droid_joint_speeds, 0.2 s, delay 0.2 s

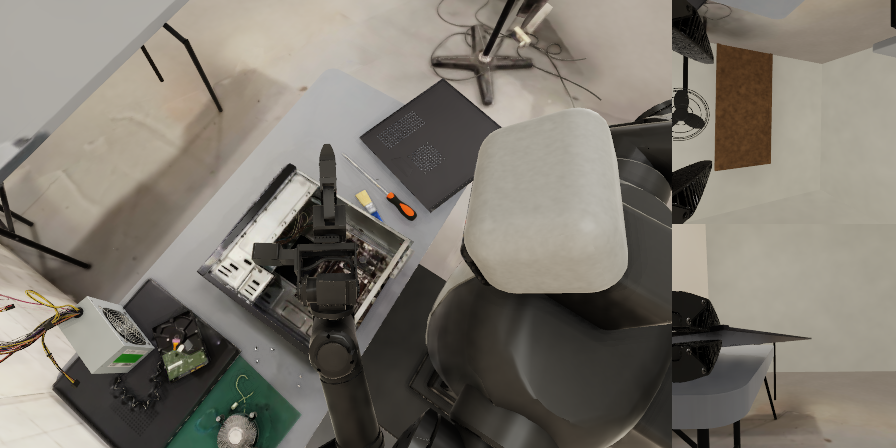R joints 45 -55 29 -60 -154 10 87, 106 -564 70, 100 -8 -6, -6 0 -100, 4. L joints 2 23 -26 -135 116 12 28, 397 -85 394, 60 -80 0, 0 0 100, 92. Camera 179 203 985, 20 -29 -93, -82 -57 0

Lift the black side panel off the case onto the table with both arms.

[-0.24, 0.12, 0.11, 0.35, 0.11, 0.21, -0.05, 1.00, 0.00, 0.00, 0.00, 0.00, 0.00, 0.00, 0.00, 0.00]
